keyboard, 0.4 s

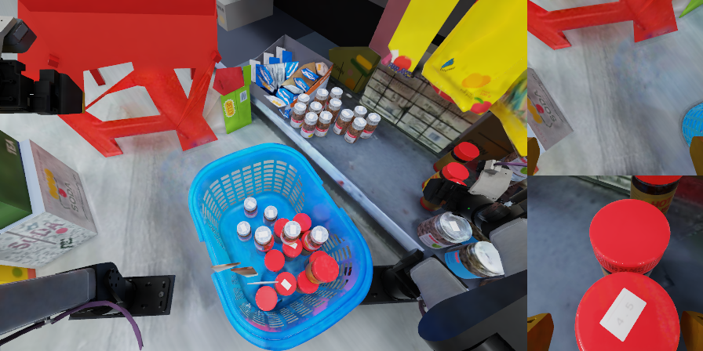R 482 481 231, 26 65 71, 93 3 -36, 80. L -355 259 275, -2 88 47, 100 1 3, 93. Camera 694, 2 87 49, 100 -2 0

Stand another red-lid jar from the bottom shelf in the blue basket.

-
